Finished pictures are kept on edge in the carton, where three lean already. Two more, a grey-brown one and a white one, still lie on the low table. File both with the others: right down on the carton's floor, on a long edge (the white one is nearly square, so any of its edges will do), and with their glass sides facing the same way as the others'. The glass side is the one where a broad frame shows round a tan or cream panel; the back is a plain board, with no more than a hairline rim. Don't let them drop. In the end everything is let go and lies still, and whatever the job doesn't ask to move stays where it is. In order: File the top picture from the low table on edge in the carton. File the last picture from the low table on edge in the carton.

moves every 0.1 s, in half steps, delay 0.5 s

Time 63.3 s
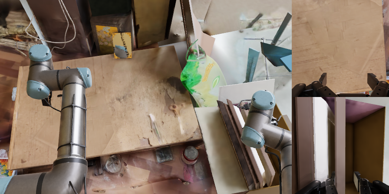C558 R623763365531595499594470516042 L387752405482598499499499400087

R500500500500500500540
R506512501500500500532
R504516499500500500517
R503514497498500500507
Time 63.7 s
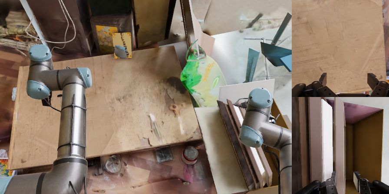C558 R620758364531595499594469516041 L387752405482598499499499400087

R501512496498500500507
R499512496
R497512495
R497512495
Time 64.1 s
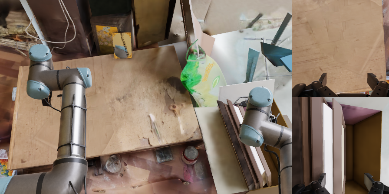C558 R619756365532595500594469516082 L387752405482598499499499400087

R497488495
R497464495
R497422495
R499382498
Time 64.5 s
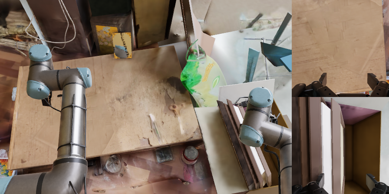C558 R620757365532595500594468515088 L387752405482598499499499400087

R499380498
R499388498
R499420498
R499450498
R499474498
R498490500
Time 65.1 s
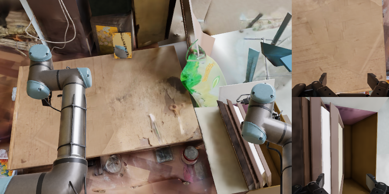C558 R620749364532595499594468516088 L387752405482598499499499400087

hold
hold
hold
R500504500
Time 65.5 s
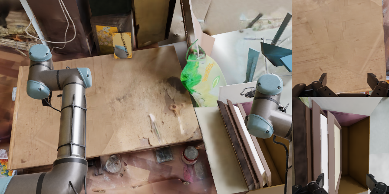C558 R620738364532595499594468516088 L387752405482598499499499400087

R500504500
hold
hold
hold
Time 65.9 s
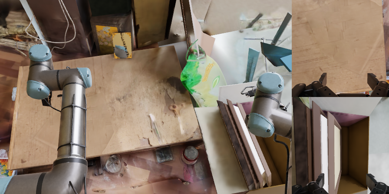C558 R620736364532595499594469516088 L387752405482598499499499400087

hold
hold
hold
hold
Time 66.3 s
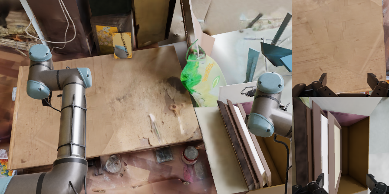C558 R620737364532595499594469516088 L387752405482598499499499400087

hold
hold
hold
hold
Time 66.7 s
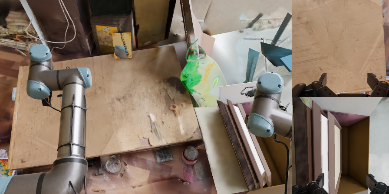C558 R620737364532595499594469516088 L387752405482598499499499400087

hold
hold
hold
hold
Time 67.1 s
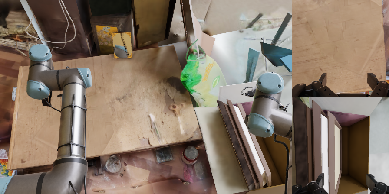C558 R620737364532595499594469516088 L387752405482598499499499400087

done
